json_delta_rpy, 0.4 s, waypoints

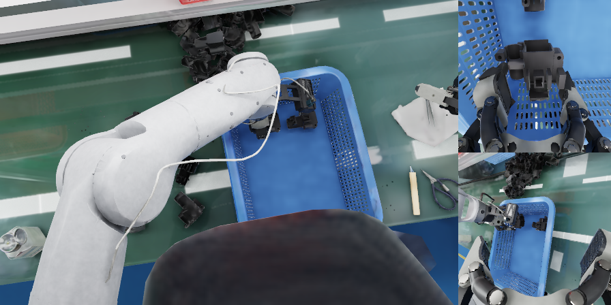R 391 -378 320, 69 49 -53, 19 -83 -52, 121. L 423 -94 84, -2 -15 -99, -100 -2 2, 60. Camera 189 14 1007, 19 -3 -98, -14 -99 0

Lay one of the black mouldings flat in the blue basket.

{"right": {"position": {"x": 0.0, "y": 0.0, "z": 0.1}, "rotation": {"roll": -0.1, "pitch": 0.0, "yaw": 0.0}}, "left": {"position": {"x": 0.1, "y": -0.2, "z": -3.1}, "rotation": {"roll": -0.1, "pitch": 0.0, "yaw": 0.0}, "grip": 0.16}}
